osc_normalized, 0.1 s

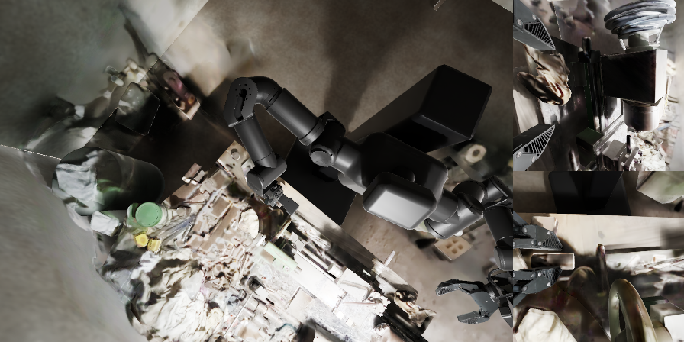R 214 -253 66, 4 28 -96, 98 -20 -2, 27. L 262 445 232, 74 -30 -60, -37 -93 1, 108. Camera 278 -325 1176, -12 -6 -99, -49 87 1

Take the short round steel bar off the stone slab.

[0.007, 0.014, 0.006, 0.000, 0.000, 0.000, 0.73, 0.000, 0.000, 0.000, 0.000, 0.000, 0.000, -1.00]
